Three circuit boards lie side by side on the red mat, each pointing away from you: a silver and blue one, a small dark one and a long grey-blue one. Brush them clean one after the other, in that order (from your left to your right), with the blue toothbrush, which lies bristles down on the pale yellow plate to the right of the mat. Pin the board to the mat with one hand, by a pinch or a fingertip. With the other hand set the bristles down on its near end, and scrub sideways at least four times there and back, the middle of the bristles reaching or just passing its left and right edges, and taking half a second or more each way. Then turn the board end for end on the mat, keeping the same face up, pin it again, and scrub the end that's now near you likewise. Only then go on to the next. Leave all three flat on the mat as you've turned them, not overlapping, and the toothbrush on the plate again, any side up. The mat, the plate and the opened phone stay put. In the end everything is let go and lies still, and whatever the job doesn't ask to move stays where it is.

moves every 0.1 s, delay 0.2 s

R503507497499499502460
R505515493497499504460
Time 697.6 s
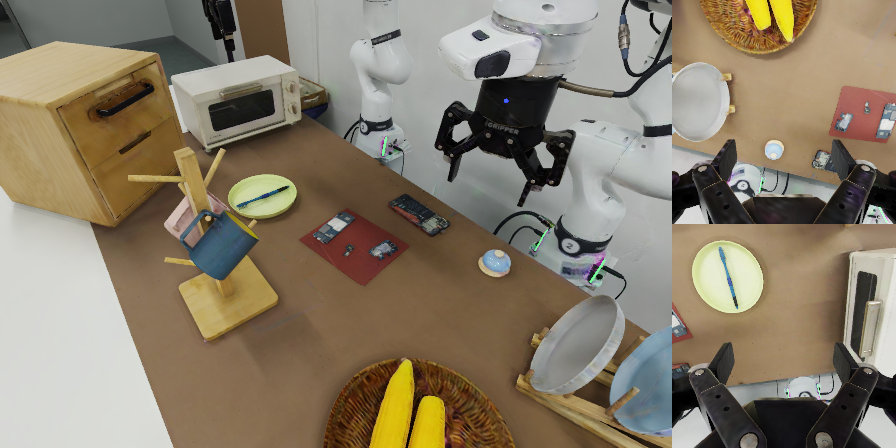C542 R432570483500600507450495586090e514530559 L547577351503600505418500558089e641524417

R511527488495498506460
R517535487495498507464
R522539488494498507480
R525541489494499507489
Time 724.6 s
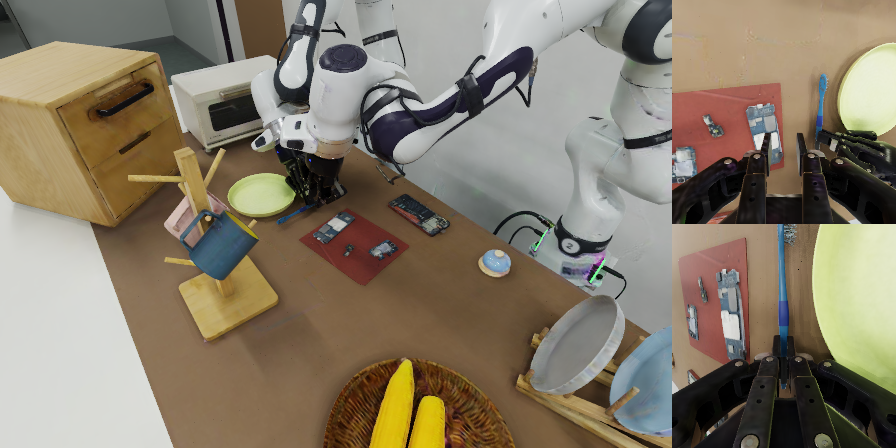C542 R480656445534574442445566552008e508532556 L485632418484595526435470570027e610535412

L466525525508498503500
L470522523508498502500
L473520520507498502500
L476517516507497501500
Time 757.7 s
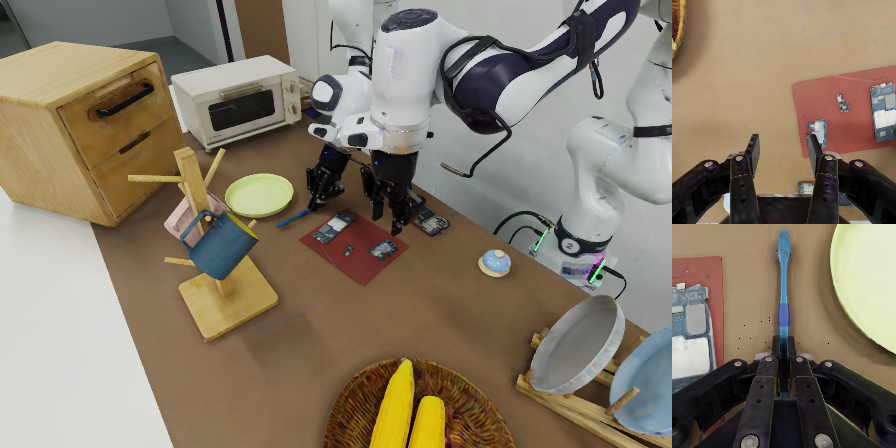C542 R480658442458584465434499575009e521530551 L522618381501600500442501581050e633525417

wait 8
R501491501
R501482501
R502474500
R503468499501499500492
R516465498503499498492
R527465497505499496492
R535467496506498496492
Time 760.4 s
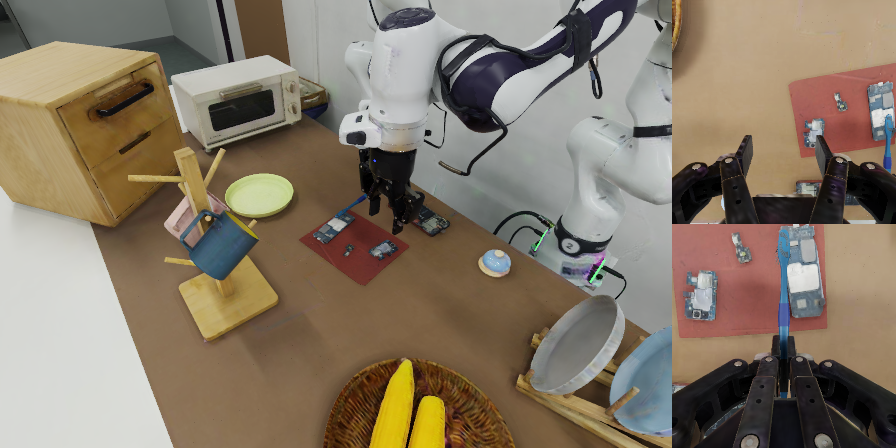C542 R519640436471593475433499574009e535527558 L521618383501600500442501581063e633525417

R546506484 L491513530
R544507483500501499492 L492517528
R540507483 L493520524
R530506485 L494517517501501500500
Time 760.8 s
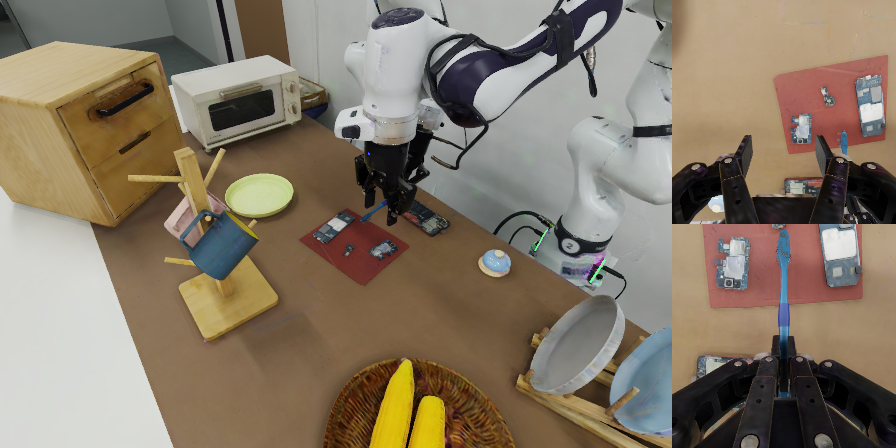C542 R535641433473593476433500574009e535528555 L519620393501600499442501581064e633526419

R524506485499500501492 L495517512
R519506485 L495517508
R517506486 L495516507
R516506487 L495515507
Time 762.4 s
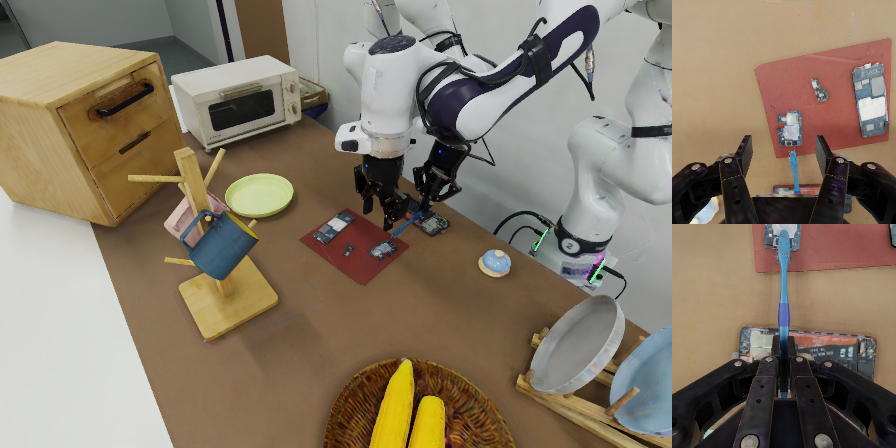C542 R551648428472593475433499574009e534532545 L520630399501600499443501582064e631526419

R502499494 L496502501
R501499496 L497501500
R500500498 L497499500
L498498500
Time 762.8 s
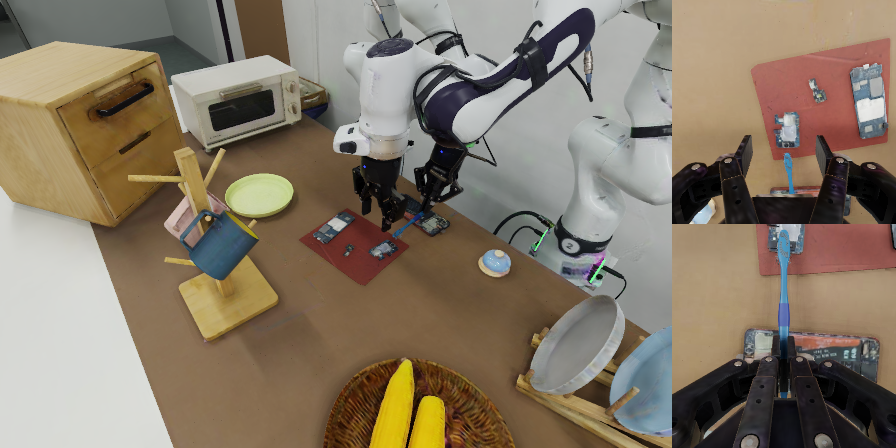C542 R551648427471592475433500574009e534532544 L519632399501600500443501582064e631526419

L498498500
L498498501
hold
hold
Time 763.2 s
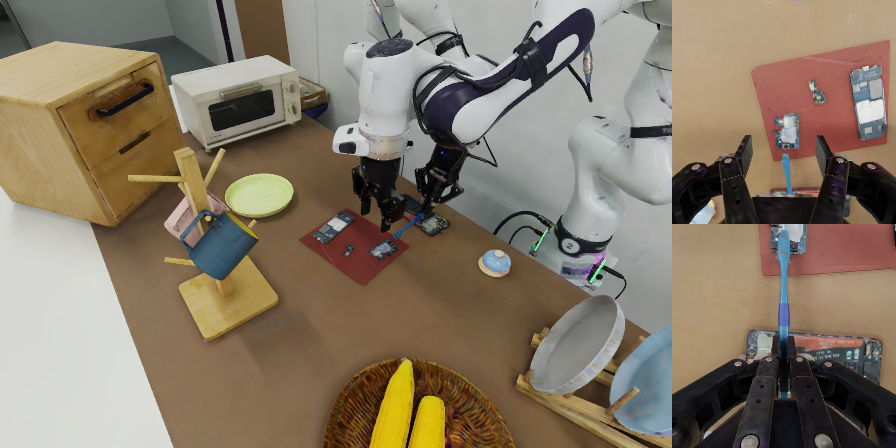C542 R551648426471592475433500574009e534532543 L518631399500600500443501582064e630526419

hold
hold
hold
hold
hold
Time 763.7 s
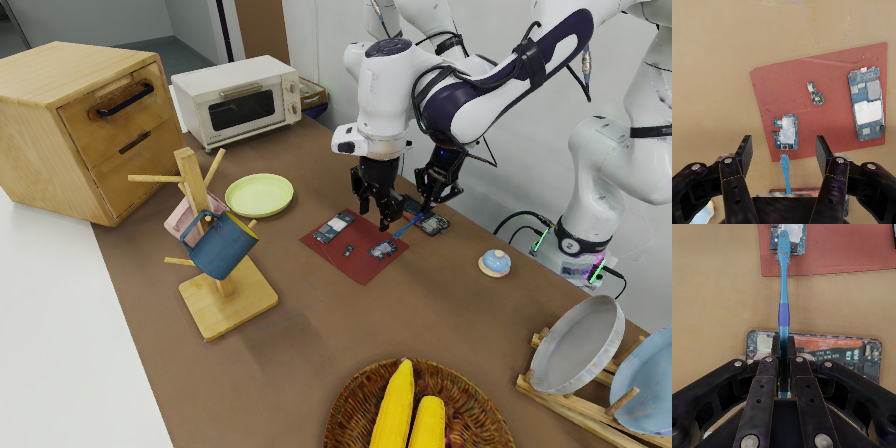C542 R551648426471592475433500575009e534532543 L518631399500600500443500582064e630526419

hold
L502499500
L502499500
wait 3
R494501497 L503508502
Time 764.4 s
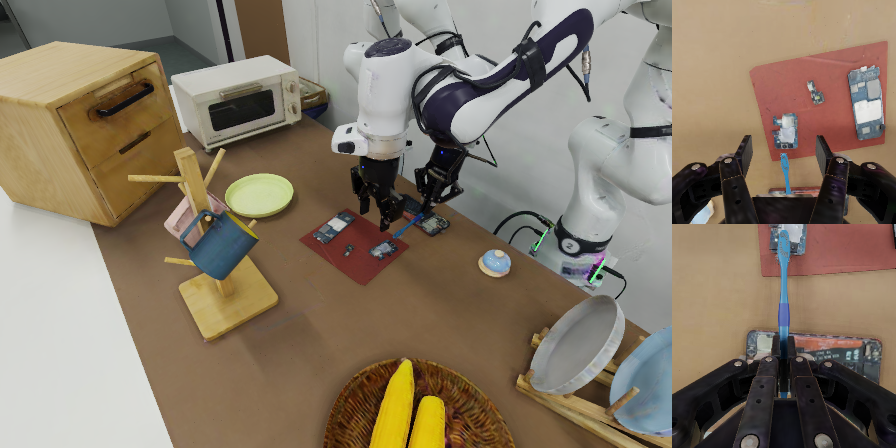C542 R551648426471592475433500574009e534532543 L518631399501600500443500582064e630526419

R489502494 L505517504
R488503493 L508531507
R490503492 L509543509
R493504492 L509551510
R496503492 L506540509
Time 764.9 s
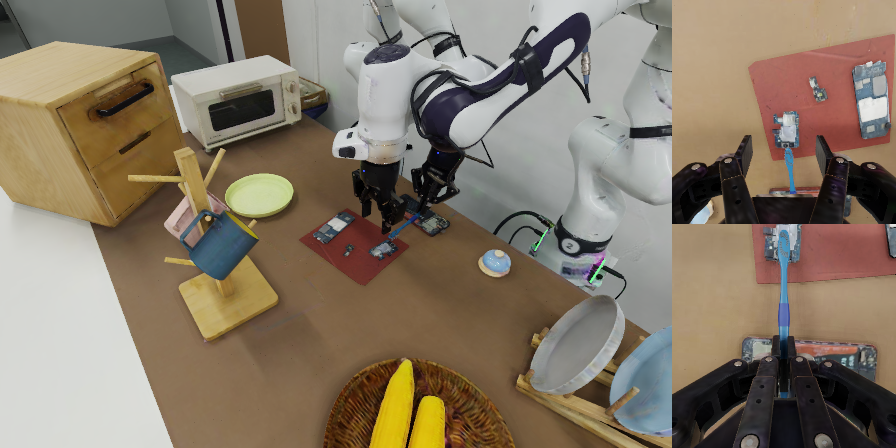C542 R548648426470592475434499575009e533532543 L520635400503600501443501582064e629527419

R498503492 L505538507499500503500
R500502492 L503533505499500503500
R500502492 L502532504499500503500
R501502492 L502525503498500503500
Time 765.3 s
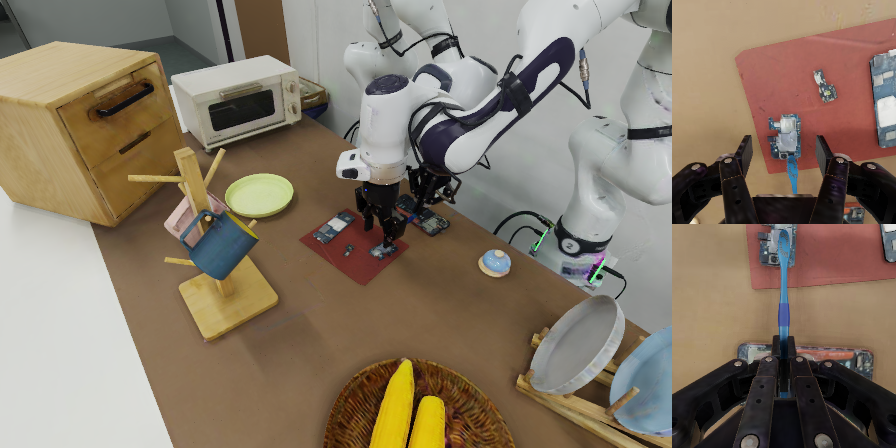C542 R547648426470592475434499576009e533533543 L522647402503600501443501582064e626528418

R501502492 L501522503498500503500
R501502492 L500519502498500503500
R501502494 L500515501498500503500
R502501496 L500513501498500503500
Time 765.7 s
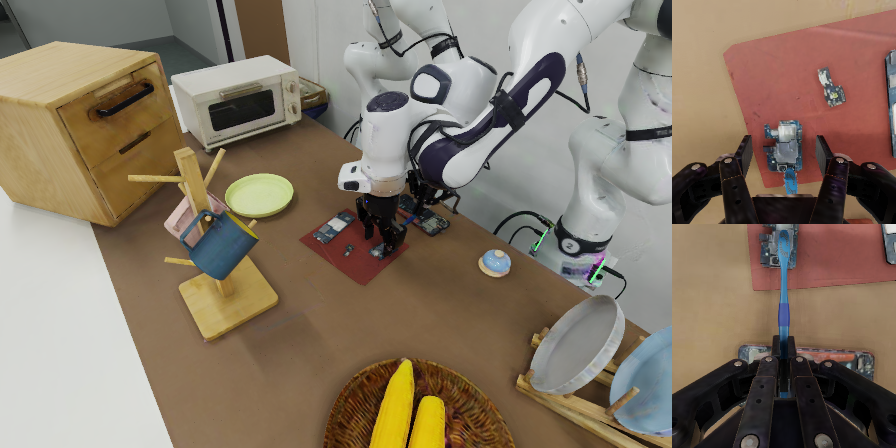C542 R546648425471592475434499575009e532533542 L522654403503600502443500582064e623529417

R502500499 L500513500498500503500
R502499500 L501513500498500503500
L501513500498500502500
L501512500498500502500
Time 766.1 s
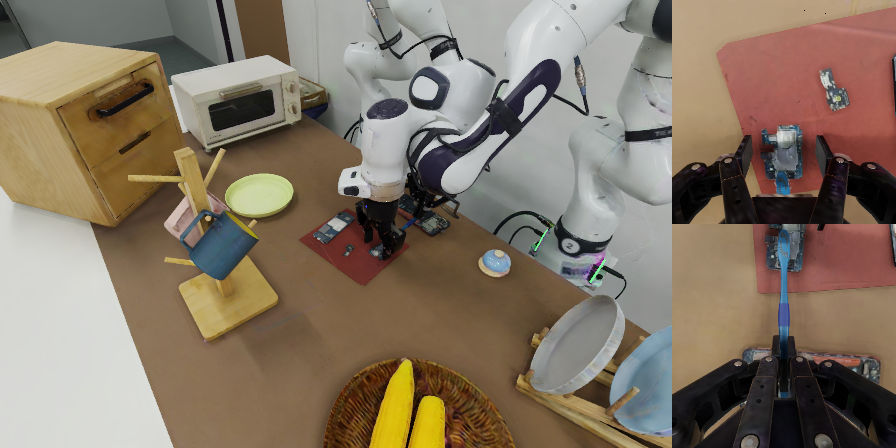C542 R547649424472592475433500574009e532533541 L522657403502600502443500582064e621529417

L500511500498500503500
R499499502 L500511500498500503500
L500511500498500503500
L501510500498500503500
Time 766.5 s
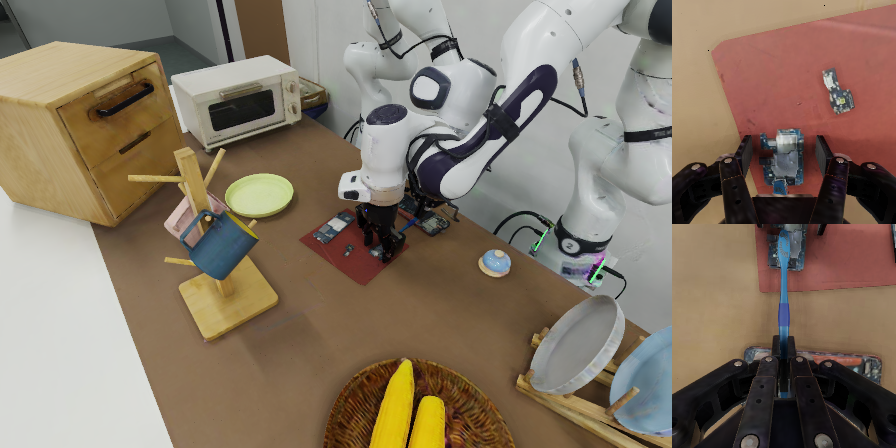C542 R547649423472592475433500574009e532533541 L522659403503600502443500582064e620530416

L501510500498501502500
L501510500498501502500
L501510500498501502500
L501510500498501502500
L501510500498501502500
L501509500498501502500
L501509500498501502500
L501509500498501502500
L501509500498501502500
R500501502 L501509500498501502500
L501509500498501502500
L501509500498501502500
L501509500498501502500
L501509500498501502500
L501509500498501502500
L500506500498501502500
L500501500498501502500
L500501500498501502491
L500501500498501502491
L500501501498501502488
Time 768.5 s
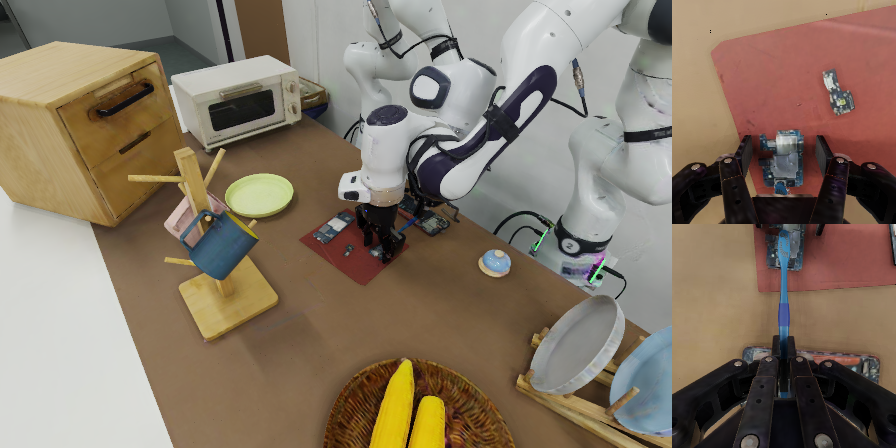C542 R547649424471592475433500574009e532533542 L522659403502600502443500582064e620530416

L500503502
L500504502498501502492
L500502503499500502495
L500503503499500502491
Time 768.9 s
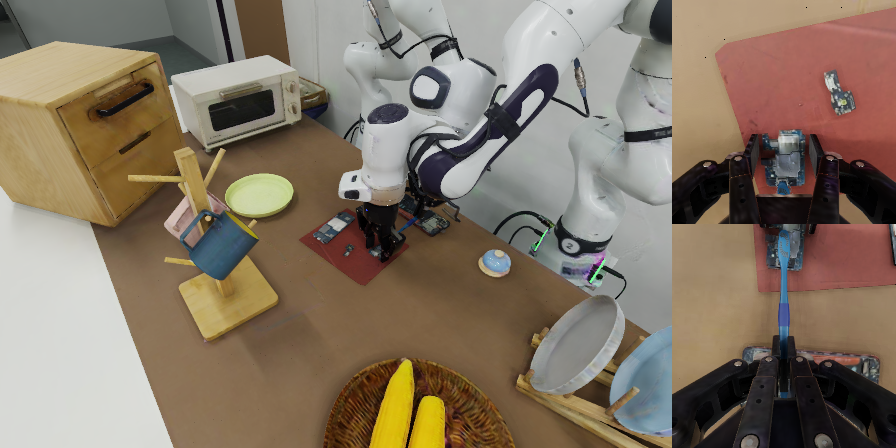C542 R547649424471592475433500574009e532533542 L522659403502600501443500582051e620529416

L500503503
L500503503499500502492
L500503504
L500503503499500501460
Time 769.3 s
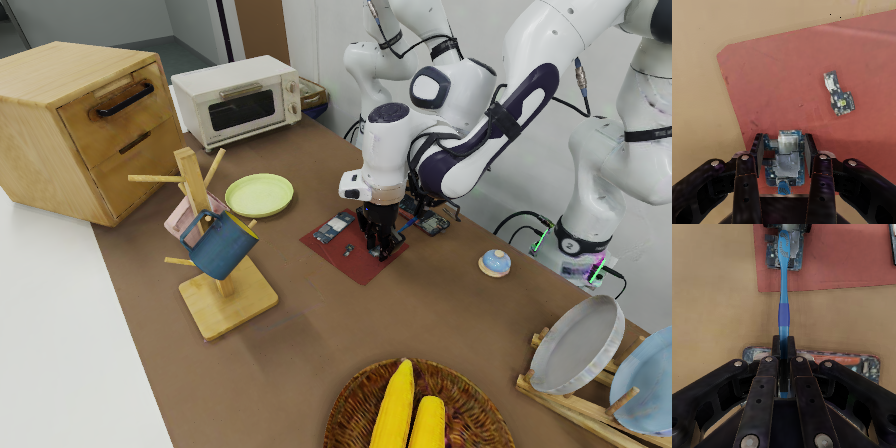C542 R547649424471592475433500574009e532533542 L522658402502600501443500582043e621529417

L500503504499500501460
L500503504499500501460
L500504504
L500504504
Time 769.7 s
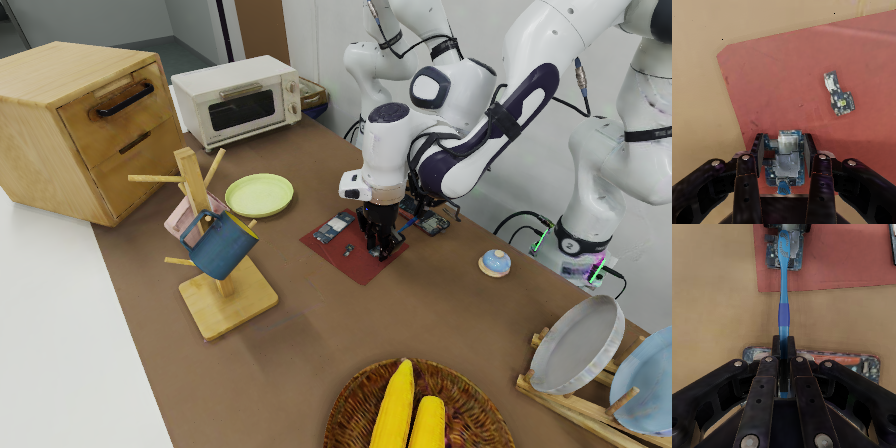C542 R547649424471592475433500574009e532533542 L522658402501600501443500582042e621529417

L500504504
L500500500500500500490
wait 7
R499501499 L500502500
R498503497 L500504500
R498503497 L500504500
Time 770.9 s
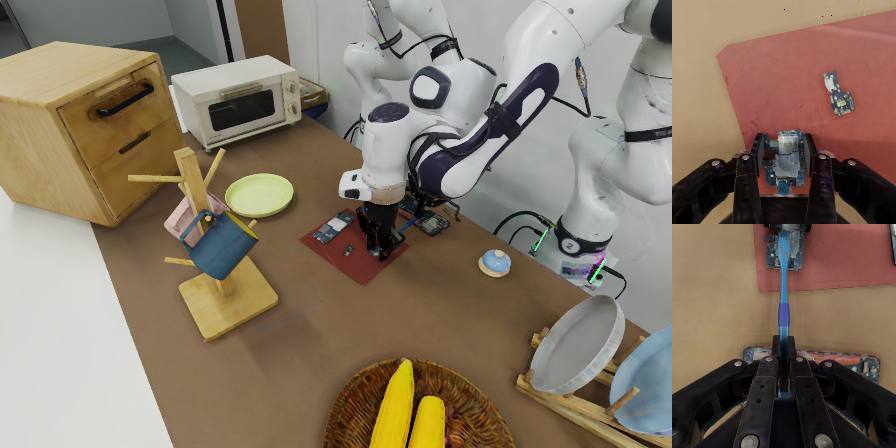C542 R547649424471592475433500574009e532533542 L522658402501600500443501582042e621529417

R498504497 L500504500
R498505497 L500504500
R498506497 L500504500
R498507497 L500504500
R498508497 L500504500
R498508497 L500504500
R498508497 L500504500
R498508496 L500504500
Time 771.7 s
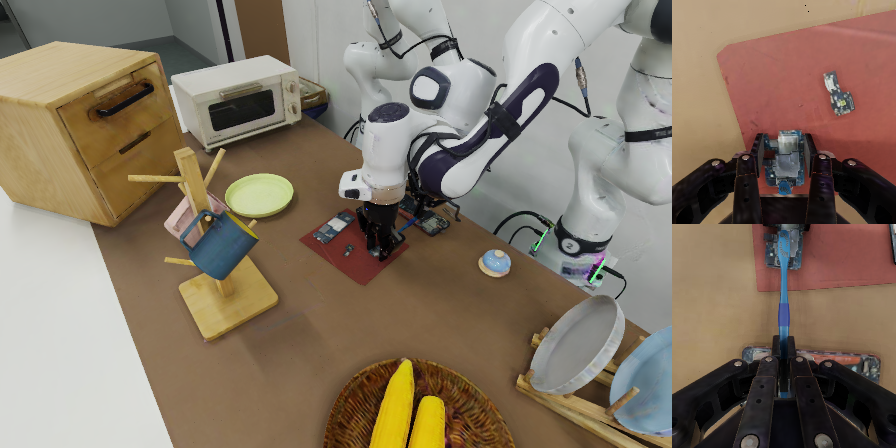C542 R547649424471592475434500575009e532533541 L522658402501600500443500582042e621529416

R498508496 L500504500
R498508496 L500504500
R498508496 L500504500
R499508495500499500492 L500504500
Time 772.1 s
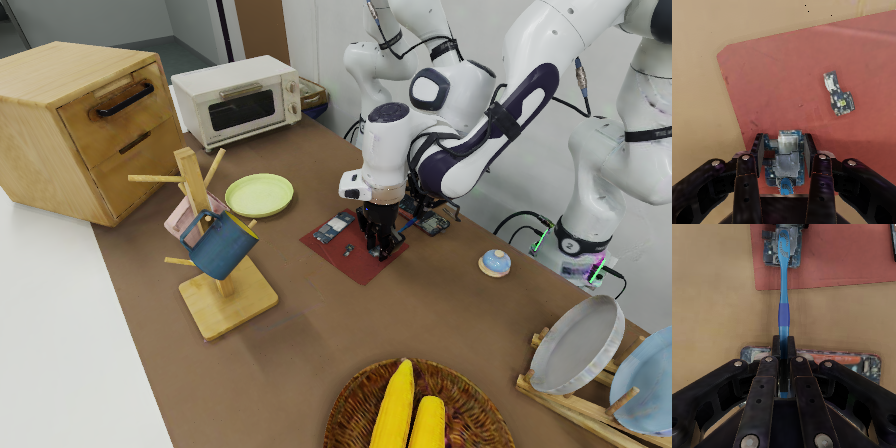C542 R547650424471593475434499575009e532533541 L522658402501600500443500582042e621529416

R499508495 L500504500
R499509495 L500504500
R499509494 L500504500
R498508494 L500504500
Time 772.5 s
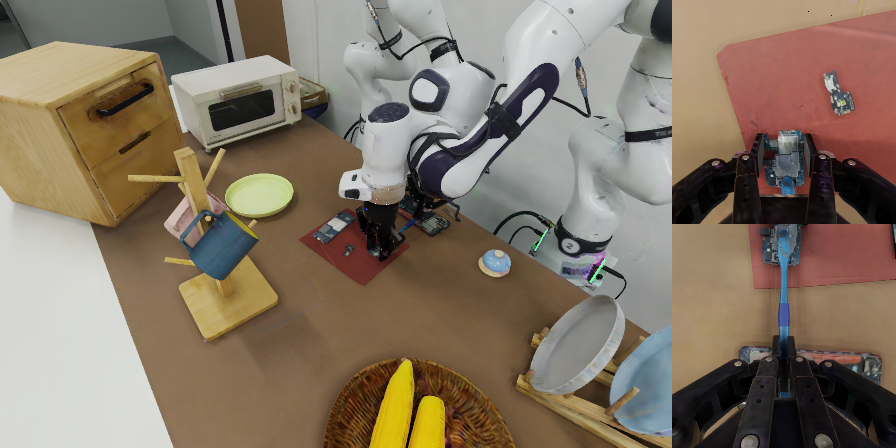C542 R547651425472593476434499575009e532534541 L522658402501600500443500582042e621529416

R500500500500500500492 L500500500
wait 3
R500500500504488503492 L500502500
R500500500508476506492 L500504500
R500500500511465509492 L500504500
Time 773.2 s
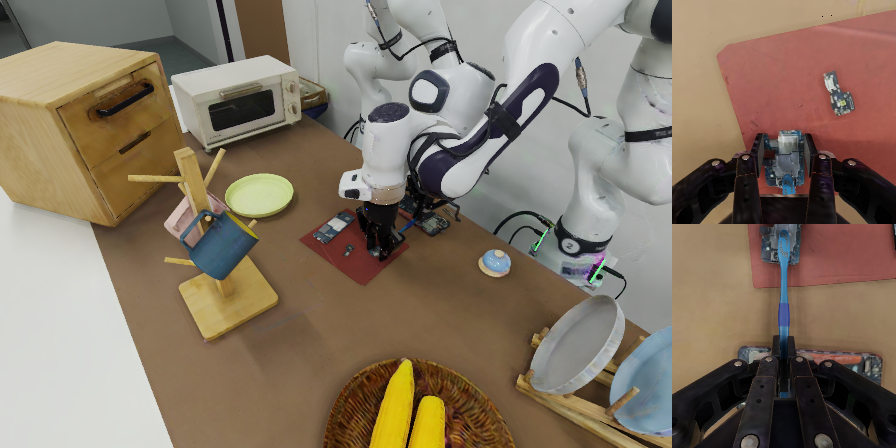C542 R547651425472593476433498574009e532534541 L522658402501600500443500582042e621529416

R499500499512460510492 L500504500
R498500498509470507492 L500504500
R497501497505482504492 L500504500
R497502497496513497492 L500504500
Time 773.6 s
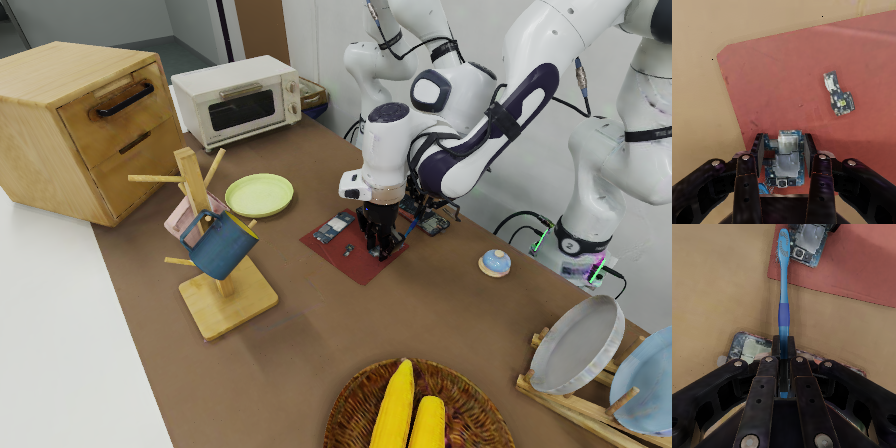C542 R548651425471593476415487551009e532534541 L522658402501600500443500582042e621529416

R497502497489536491492 L500504500
R498502498489536491492 L500504500
R498502498486546488492 L500504500
R499501498483553486492 L500504500
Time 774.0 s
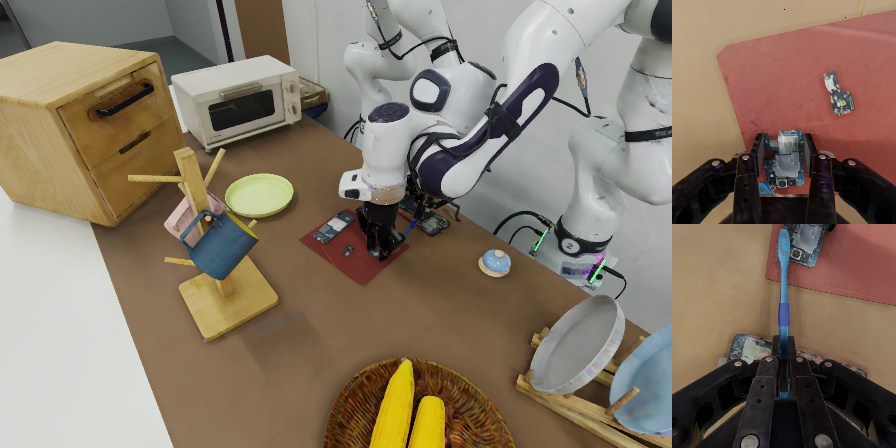C542 R547651425471593477425493565009e532534541 L522658402501600500443500582042e621529416

R499501498486543489492 L500504500
R500500498491526493492 L500504500
R499500498495512496492 L500504500
R499500498504483504492 L500504500
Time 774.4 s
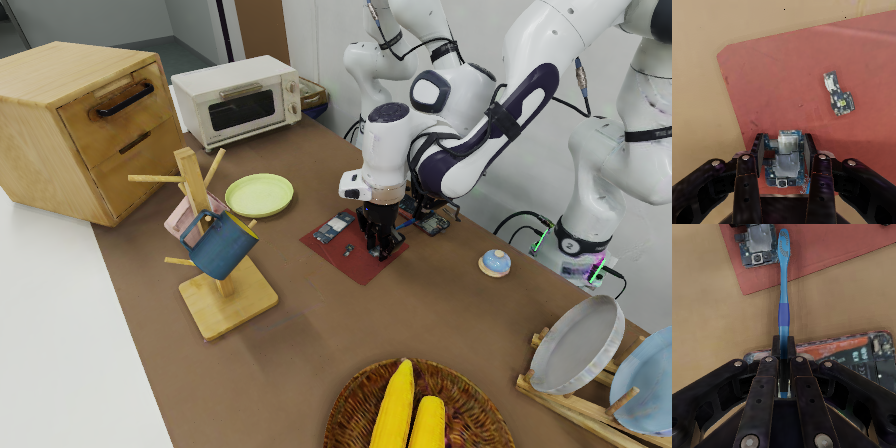C542 R547652425471593477457509590009e532534540 L522658402501600500443500582042e621529416

R499500498511460509492 L500504500
R499500498511461509492 L500504500
R499500498514452511492 L500504500
R498501498517444513492 L500504500
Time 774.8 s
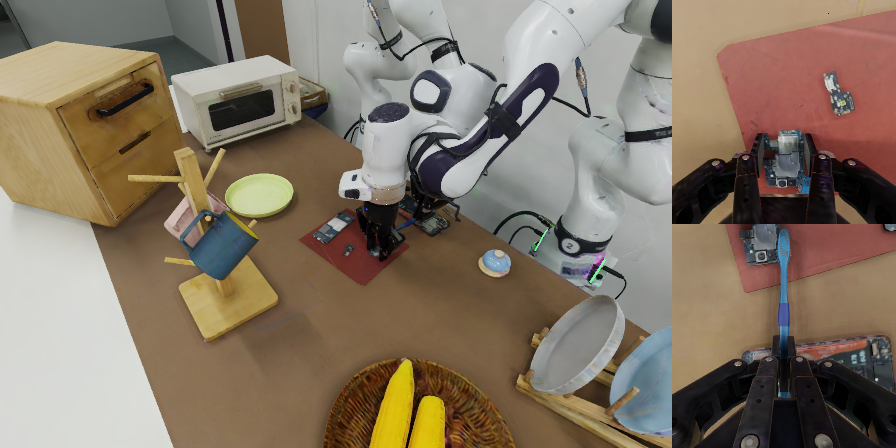C542 R547651425471593477440501580009e532534541 L522658402501600500443500582042e621529416

R498501498514453511492 L500504500
R497502497509470507492 L500504500
R498503497505484504492 L500504500
R498504497496513496492 L500504500
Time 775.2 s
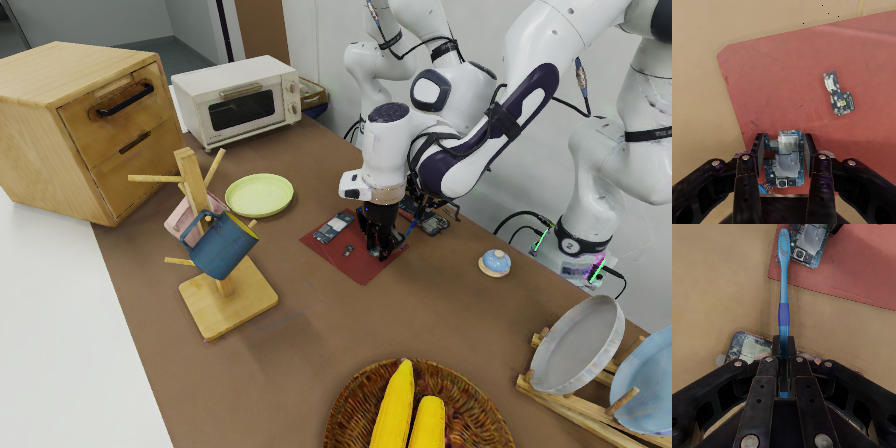C542 R547651425471593476413485547009e532534541 L522658402501600500443500582042e621529416

R498504497488536490492 L500504500
R498504497489536490492 L500504500
R498504497486545488492 L500504500
R500503497483553486492 L500504500
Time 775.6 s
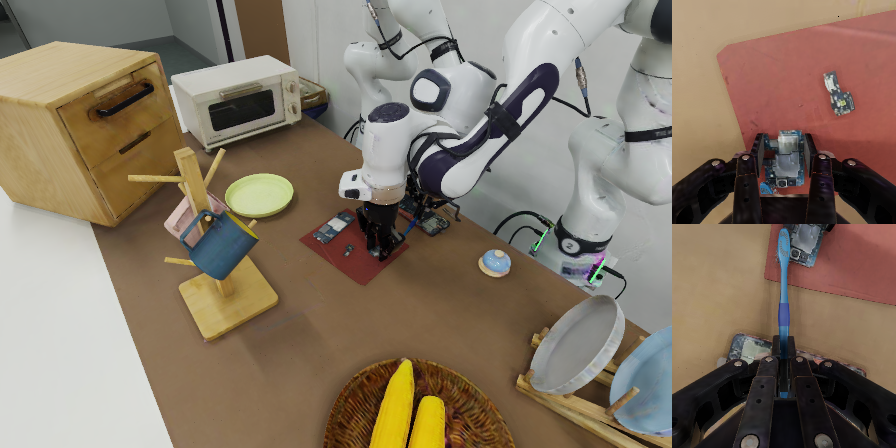C542 R547651425471593477425493566009e532534541 L522658402501600500443500582042e621529416

R501503497486543488492 L500504500
R501502497491526492492 L500504500
R500501497495512496492 L500504500
R500501497504483503492 L500504500
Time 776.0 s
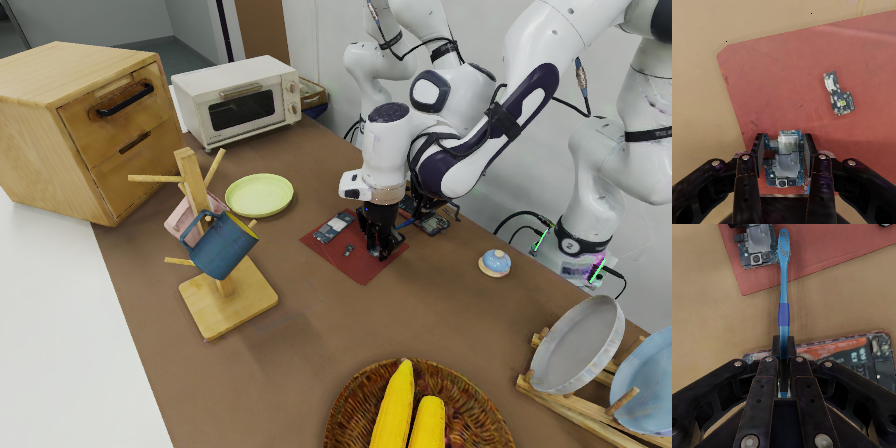C542 R547652425471593477457508590009e532534541 L522658402501600500443500582042e621529416

R500501497511460509492 L500504500
R500501497511461509492 L500504500
R500501497514451511492 L500504500
R499501497516443513492 L500504500
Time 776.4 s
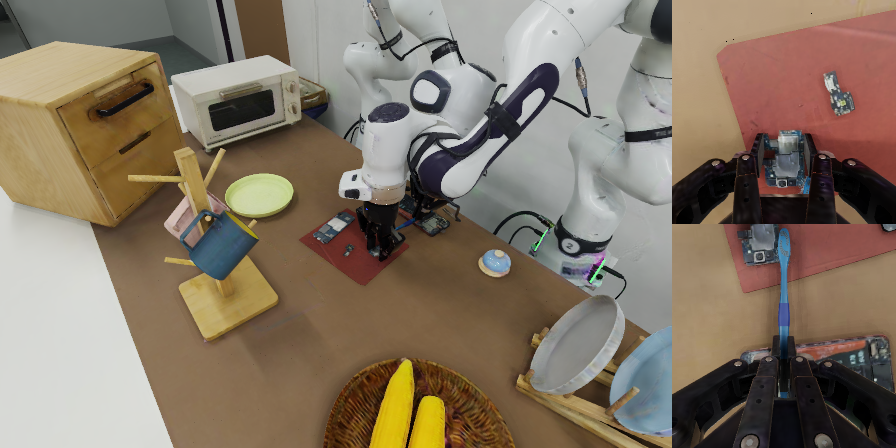C542 R547652425471593477445503583009e532534541 L522658402501600500443500582042e621529416

R498502497514453511492 L500504500
R497503496509470507492 L500504500
R497504496504484504492 L500504500
R498504496495513496492 L500504500
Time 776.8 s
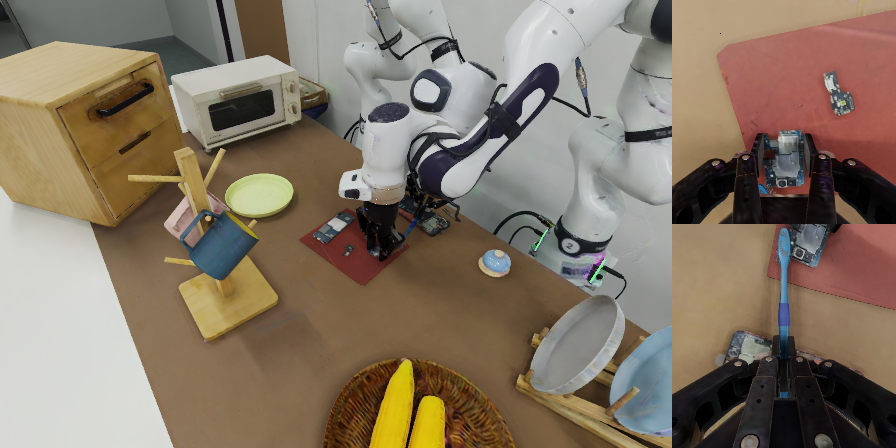C542 R547651426471593477413485547009e532534541 L522658402501600500443500582042e621529416

R498504496488536490492 L500504500
R498504496489535491492 L500504500
R498504496485545488492 L500504500
R499504497483552486492 L500504500
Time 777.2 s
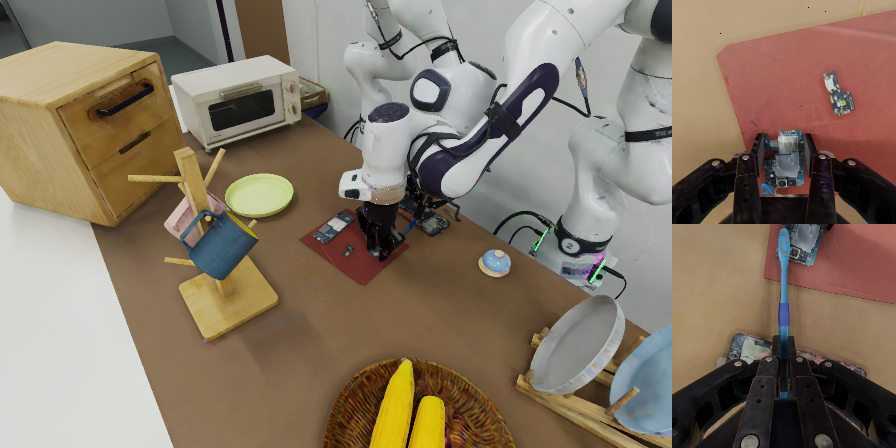C542 R547651426471593477422491562009e532534541 L522658402501600500443500582042e621529416

R500503497486543488492 L500504500
R501503497490526492492 L500504500
R501502497495512496492 L500504500
R500502497504483503492 L500504500
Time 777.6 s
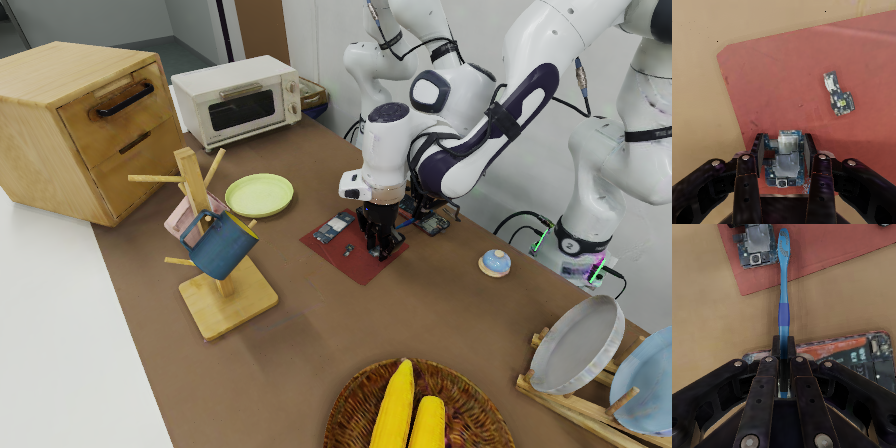C542 R547652425471593477457508590009e532534541 L522658402501600500443500582042e621529416

R500502497511460509492 L500504500
R500502497511461509492 L500504500
R499502497514451511492 L500504500
R499502496516443513492 L500504500
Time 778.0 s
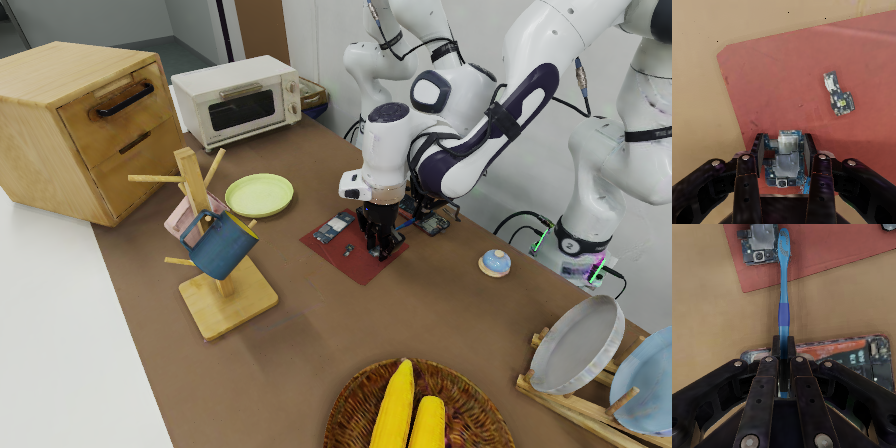C542 R547652426471593477441501581009e532534541 L522658402501600500443500582042e621529416

R498503496514452511492 L500504500
R497504496509469507492 L500504500
R498505496504484504492 L500504500
R498505496495513496492 L500504500
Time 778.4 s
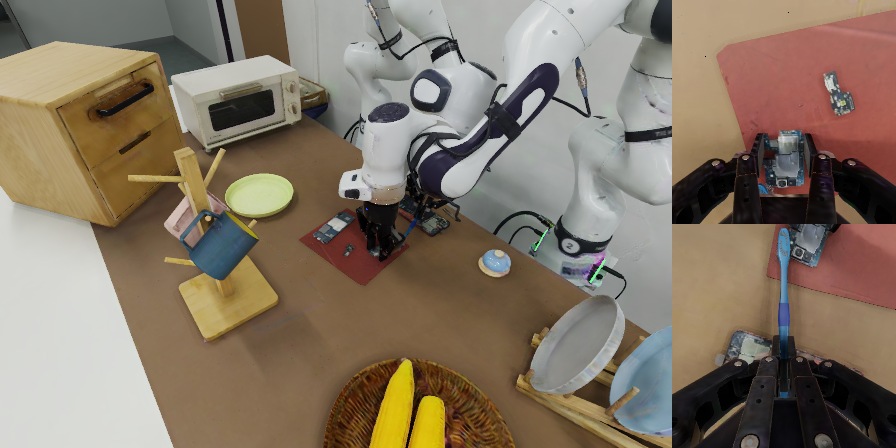C542 R547651426471593477415486550009e532534541 L522658402501600500443500582042e621529416

R498505496488536490492 L500504500
R498504496488535491492 L500504500
R498504496485544488492 L500504500
R499504496483552486492 L500504500
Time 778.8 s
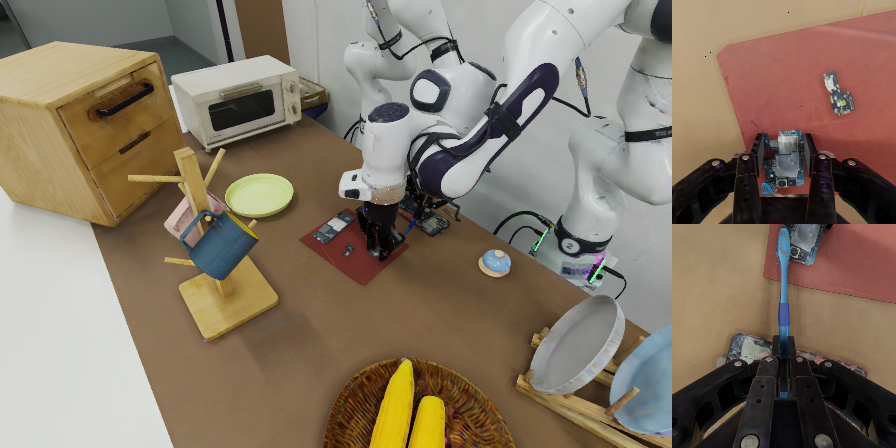C542 R547651426471593477422491562009e532534541 L522658402501600500443500582042e621529416

R500503496486542489492 L500504500
R501503496490526493492 L500504500
R501502497495512496492 L500504500
R500502497504483503492 L500504500
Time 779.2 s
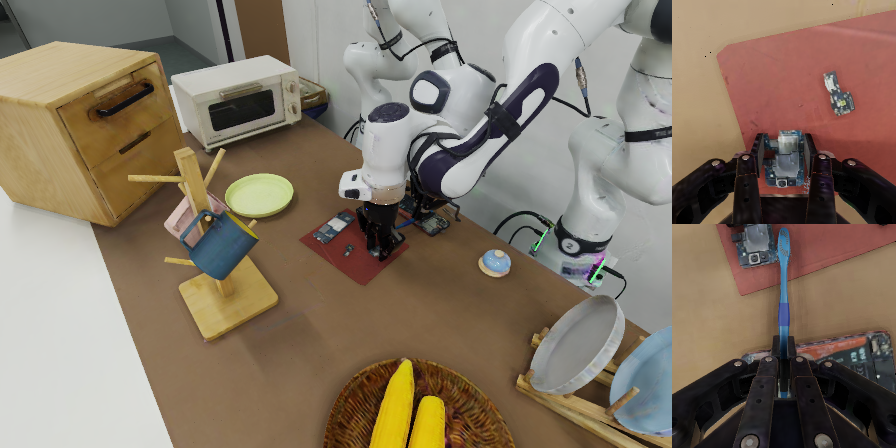C542 R547652426471593478460509591009e532534540 L522658402501600500443500582042e621529416

R499502496511460509492 L500504500
R499502496511460509492 L500504500
R499502496514450511492 L500504500
R499502496516443513492 L500504500
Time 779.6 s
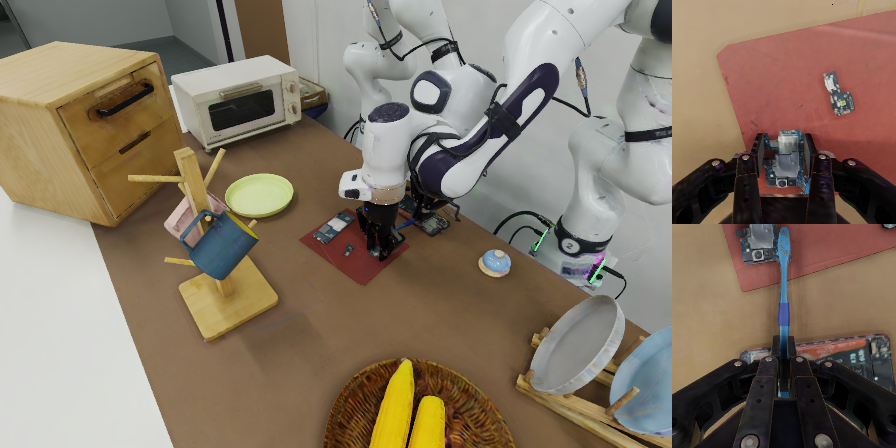C542 R547652426471593477441501581009e532534540 L522658402501600500443500582042e621529416

R498503496513453511492 L500504500
R498504496508469507492 L500504500
R498504496504483504492 L500504500
R498505495495513496492 L500504500
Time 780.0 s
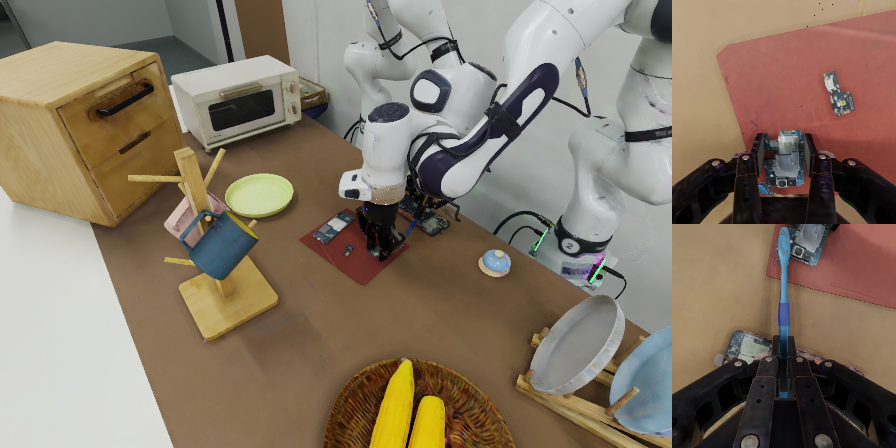C542 R547651426471593477415486550009e532534541 L522658402501600500443500582042e621529416

R498505495488536490492 L500504500
R498505495488535490492 L500504500
R499505495486541489492 L500504500
R500504495484547487492 L500504500
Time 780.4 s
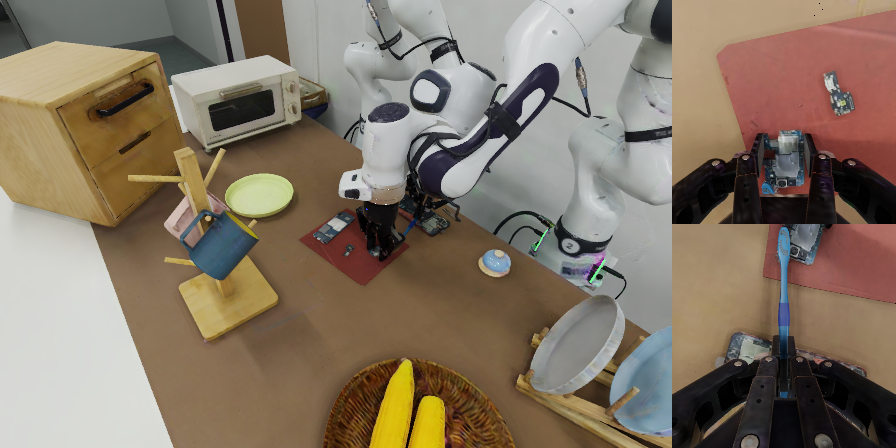C542 R547652426471593477425493566009e532534541 L522658402501600500443500582042e621529416

R501504496487536490492 L500504500
R501503496492521494492 L500504500
R500503496496509497492 L500504500
R500502496497503498492 L500504500
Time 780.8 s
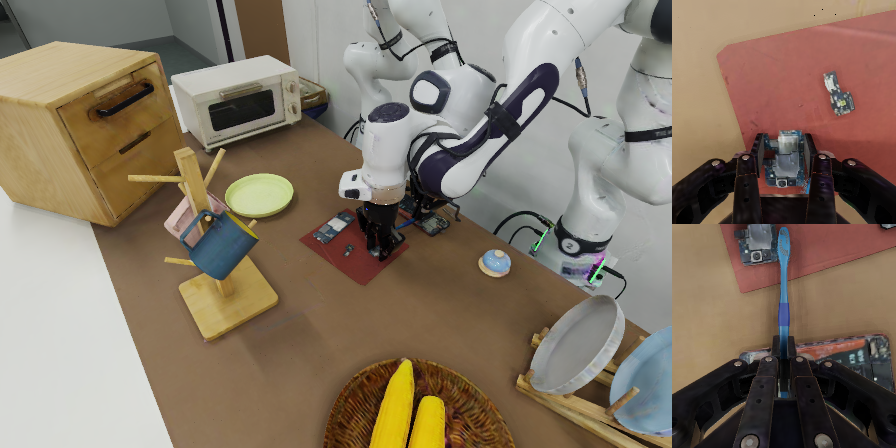C542 R547652426471593478455507589009e532534540 L522658402501600500443500582042e621529416

R499502496 L500504500
R500502496 L500504500
R500502497 L500504500
R500502498 L500504500
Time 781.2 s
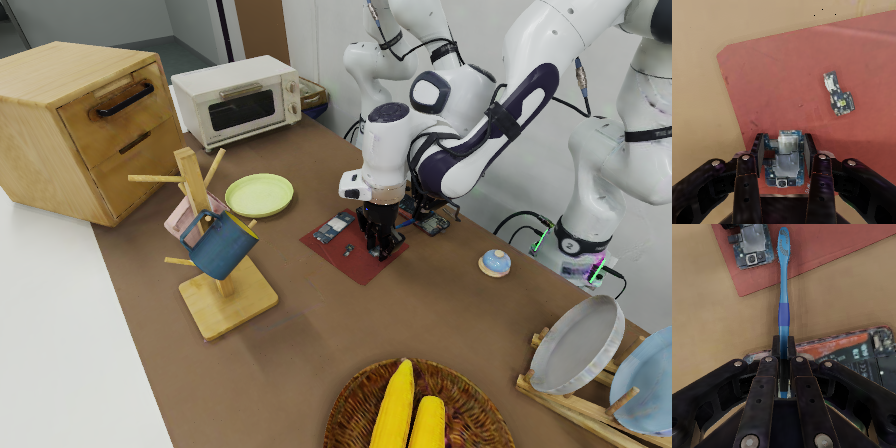C542 R547652425471593477458509590009e532534540 L522658402501600500443500582042e621529416

R501502498 L500504500
L500504500
L500504500
L500504500
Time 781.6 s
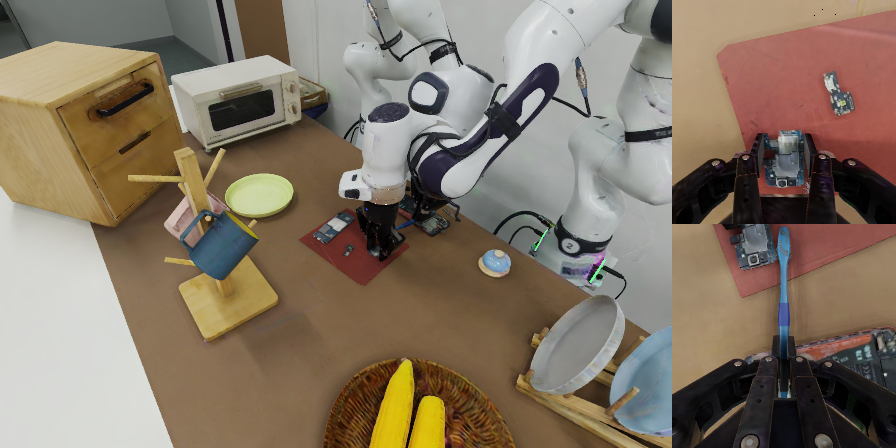C542 R547652425472593476458510590009e532534540 L522658402501600500443500582042e621529416

L500504500
L500504500
R501494501 L500504500
R503488503 L500504500
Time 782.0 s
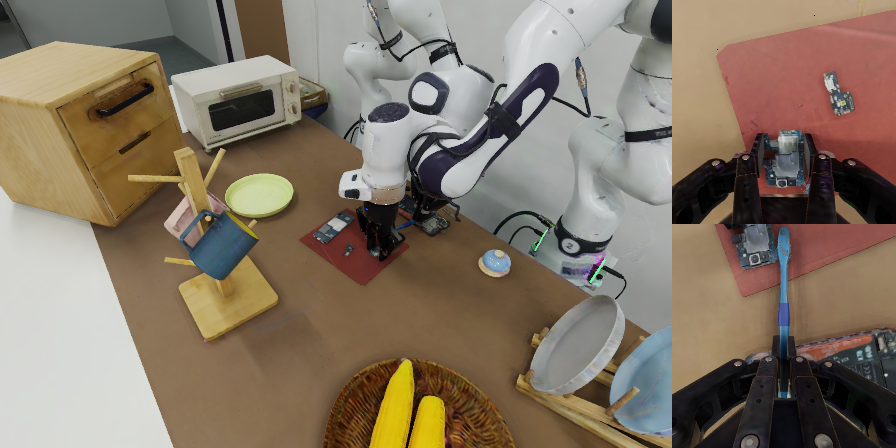C542 R547652425471593476458510590009e533534540 L522658402501600500443500582042e621529416

R516485510 L500504500
R529483518 L500504500
R533484523 L500504500
R533486528 L500494500
R528487529 L500485500
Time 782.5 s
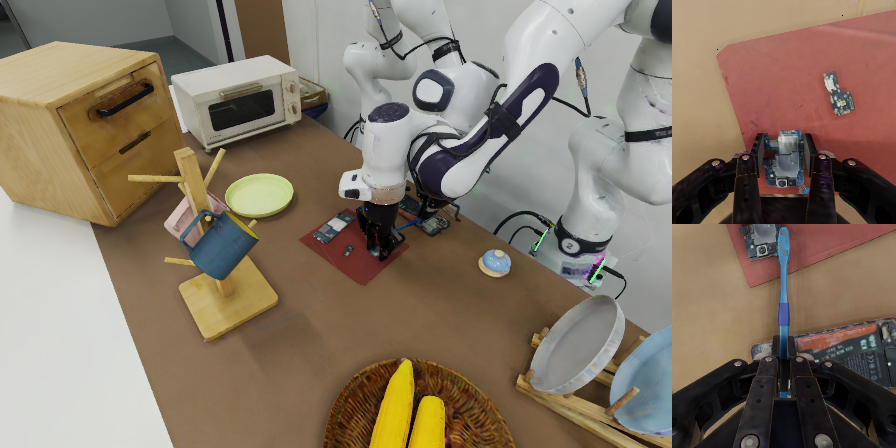C542 R552650425472593474457512589009e534533542 L522658402501600500443500582042e621529416

R517490523502502501492 L500485500
R507492518503500501492 L508484502
R500494513504498502492 L515483501500500501490
R497495510504496502492 L521483501
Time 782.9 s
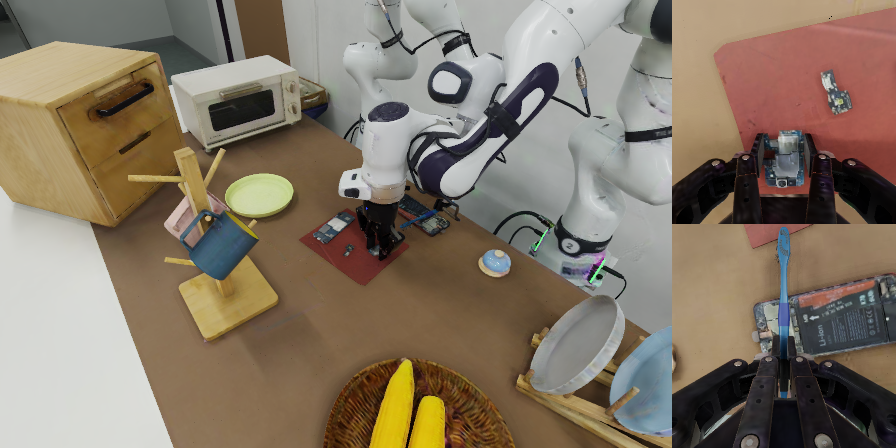C542 R561648430473592474456512589009e537532545 L522658403501600500443500582042e621529417

R498495509504496502492 L520484500
R498495509506492502492 L515485499500521501490
R498494508507488503492 L510487499500543501490
R498494508508484503492 L507489498501560501490
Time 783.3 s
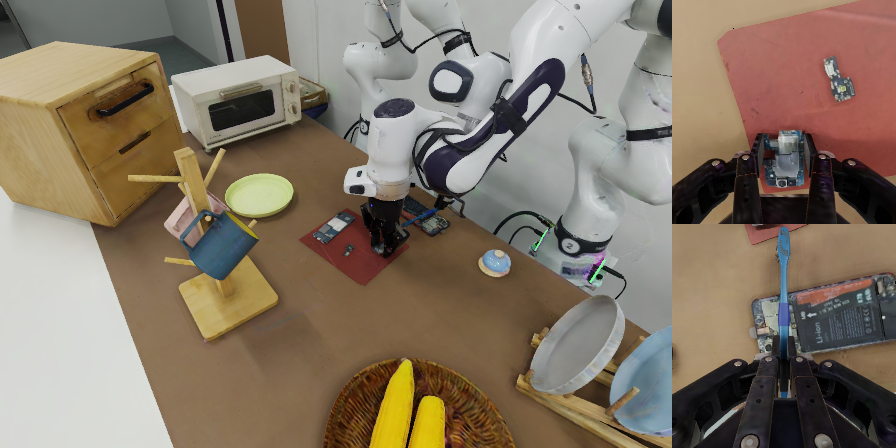C542 R561648431472592474453511588009e537531546 L525657404501600500445501584042e624528418

R497493508508483503492 L506490496501569501490
R497493507508484503492 L505491495501572501490
R498493507507486503492 L505491496501574501490
R499494506505490502492 L504491496500575501490
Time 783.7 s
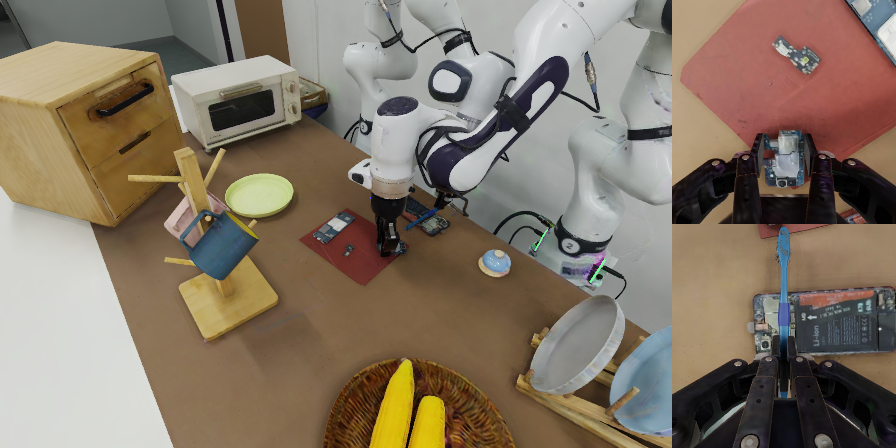C542 R561648432473593475441505581009e537531546 L526657404501600500499500600042e625528418

R499494506504494501492 L504491497500575501490
R499494506503497500492 L504491496500575501490
R499494506503498500492 L504492495500575501490
R499494506503498500492 L504492494500575501490
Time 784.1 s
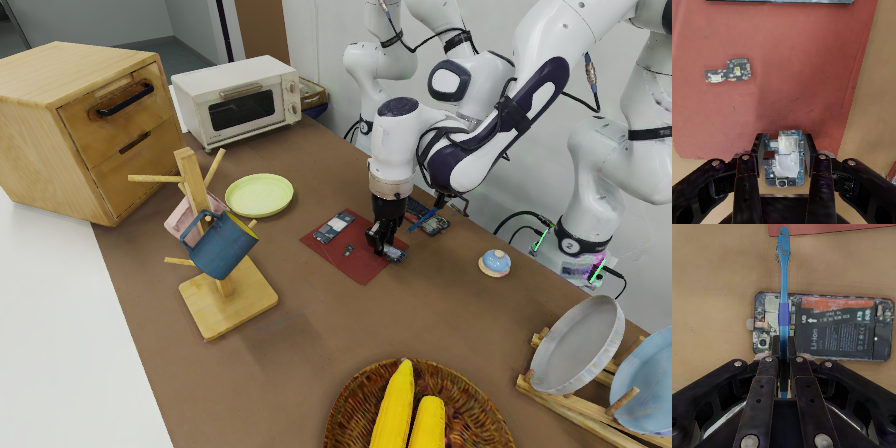C542 R561648432474593475434502575009e537531546 L526657405501600500575499566042e625528418

R499494506 L504492494500575501490
R498494505 L504493494500575501490
R498496505 L503493495499575501490
R499498503 L503493495499576501490
